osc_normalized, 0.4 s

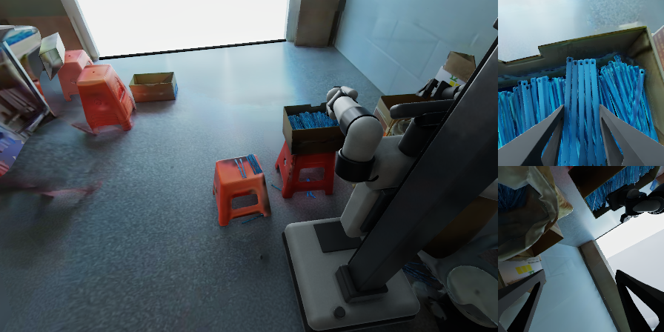R 283 -261 803, 77 3 -64, 33 84 43, 89. L 597 -70 522, 58 -15 -80, -20 -98 4, 43. Camera -487 498 1375, 67 -8 -74, -12 -99 0

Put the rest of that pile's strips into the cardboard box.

[0.000, 0.000, 0.000, 0.000, 0.000, 0.000, -0.99, 0.002, 0.003, -0.079, -0.003, 0.003, 0.008, -0.27]
